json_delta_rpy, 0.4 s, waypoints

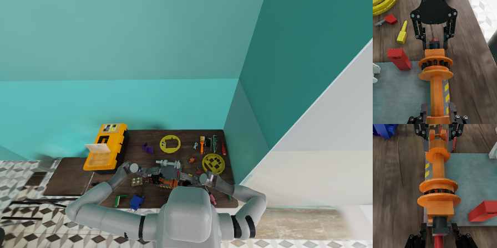R 286 56 65, 10 71 -70, 99 -14 0, 36. L 306 194 101, -10 -70 -71, -99 15 -1, 32. Camera -48 -1 1192, 64 1 -77, 0 -100 -1

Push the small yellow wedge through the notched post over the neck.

{"right": {"position": {"x": 5.1, "y": -38.9, "z": 24.7}, "rotation": {"roll": -0.1, "pitch": -0.3, "yaw": -1.7}}, "left": {"position": {"x": 0.6, "y": 0.1, "z": 0.7}, "rotation": {"roll": 0.0, "pitch": -0.1, "yaw": 0.0}, "grip": 0.46}}
